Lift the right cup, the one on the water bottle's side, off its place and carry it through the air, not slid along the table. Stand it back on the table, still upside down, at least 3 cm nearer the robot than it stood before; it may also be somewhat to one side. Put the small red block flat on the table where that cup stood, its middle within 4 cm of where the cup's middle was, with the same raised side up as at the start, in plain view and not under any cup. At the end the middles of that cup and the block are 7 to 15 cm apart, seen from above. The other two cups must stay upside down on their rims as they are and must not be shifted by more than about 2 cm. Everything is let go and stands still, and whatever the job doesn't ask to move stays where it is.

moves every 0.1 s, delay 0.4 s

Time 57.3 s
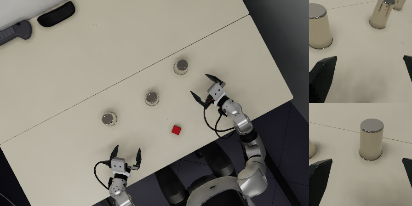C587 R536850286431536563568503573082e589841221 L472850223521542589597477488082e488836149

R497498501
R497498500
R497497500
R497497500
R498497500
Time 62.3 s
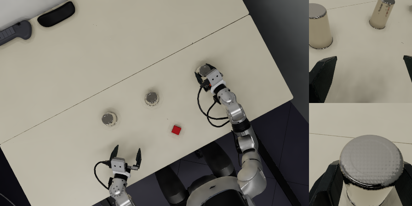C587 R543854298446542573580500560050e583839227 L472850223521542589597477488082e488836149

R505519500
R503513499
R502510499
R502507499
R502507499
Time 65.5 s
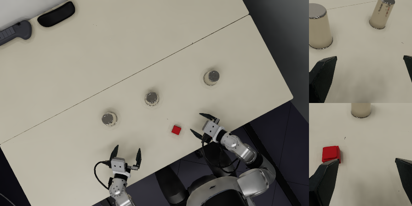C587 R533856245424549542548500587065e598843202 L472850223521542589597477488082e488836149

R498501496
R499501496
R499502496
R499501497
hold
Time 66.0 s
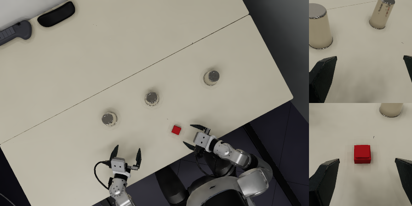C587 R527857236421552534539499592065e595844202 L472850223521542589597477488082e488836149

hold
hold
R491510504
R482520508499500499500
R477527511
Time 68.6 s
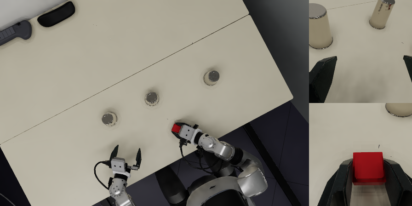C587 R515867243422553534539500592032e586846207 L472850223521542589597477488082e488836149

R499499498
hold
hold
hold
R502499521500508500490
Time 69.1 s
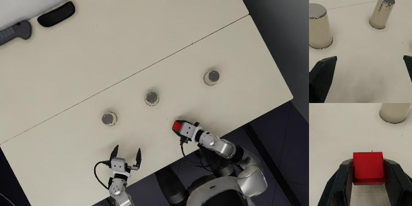C587 R516864244422553533540501592032e585846210 L472850223521542589597477488082e488836149

R505498542501517500490
R509500563500526499490
R513502572500530498490
R515504576499532497490
R518506577500533497490
R517507573500532497490
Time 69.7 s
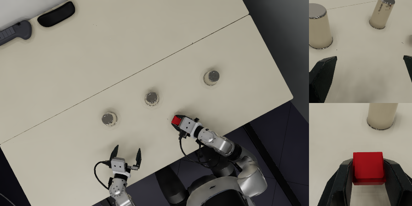C587 R515862252425551542550501587032e581846212 L472850223521542589597477488082e488836149

R517508570500530497490
R515511560499526497490
R514513552499523498490
R511519537500517498490
R508523526501512498490
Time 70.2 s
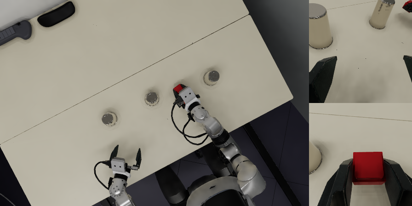C587 R519862284451551571583502556032e566842221 L472850223521542589597477488082e488836149

R506520514501506497490
R504514508502502497490
R503505505502500498490
R500499504503499499490
R500496504
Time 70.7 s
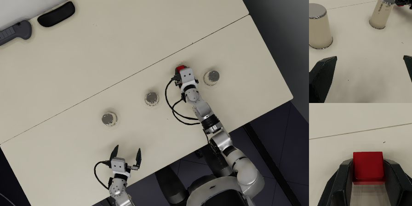C587 R522869302473554580595502531032e557833230 L472850223521542589597477488082e488836149

R500496503
R500496503502499498532
R500496503502499498532
R500497502501500498522
R499496502
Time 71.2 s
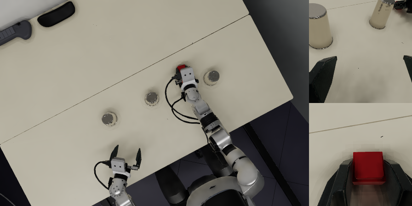C587 R523872303475553581596502529032e556831231 L472850223521542589597477488082e488836149

R499497502
hold
hold
hold
hold
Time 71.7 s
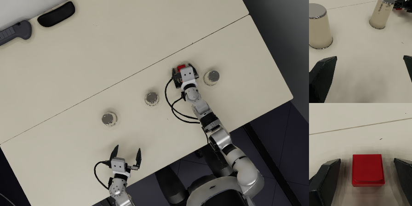C587 R523872303475553581596500529062e556830232 L472850223521542589597477488082e488836149

hold
hold
hold
hold
R502487492500499500500
R505473484
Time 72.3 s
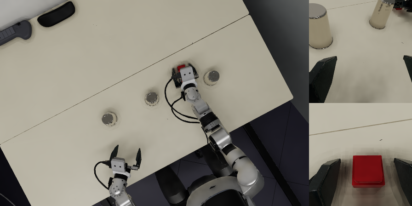C587 R523872303475553581596500529062e557831231 L472850223521542589597477488082e488836149

R507463468501491501500
R506462457501484502500
R506472449500478502500
R505479448500474502500
R505488447499473502500
R504491447499472502500
R503493451498475503500
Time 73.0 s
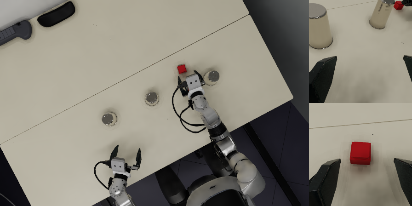C587 R528862293469553579592498538062e565840223 L472850223521542589597477488082e488836149

R504494456498478502500
R501496471498486502500
R500499485498494502500
R500502493497499502500
R503504496497500501500
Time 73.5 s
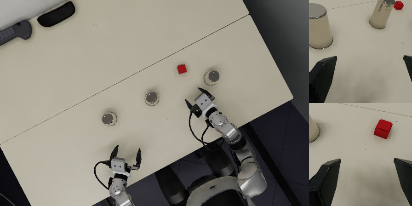C587 R533857273442553562572497570062e581844217 L472850223521542589597477488082e488836149

R503504496
R503504497
R503502499
hold
hold
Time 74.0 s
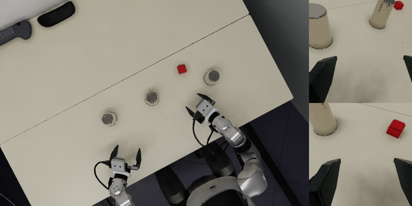C587 R532856268436552556565498576062e586844215 L472850223521542589597477488082e488836149

hold
hold
hold
hold
hold
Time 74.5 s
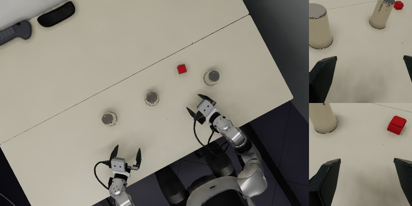C587 R533856267436553556565500576062e586844215 L472850223521542589597477488082e488836149

hold
hold
hold
hold
hold
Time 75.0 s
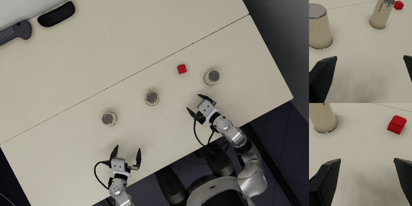C587 R533856267436553556565500576062e586844215 L472850223521542589597477488082e488836149

hold
hold
hold
hold
hold
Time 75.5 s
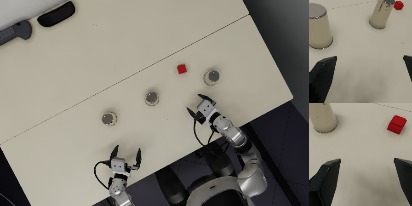C587 R533856267436553556565500576062e586844215 L472850223521542589597477488082e488836149

done
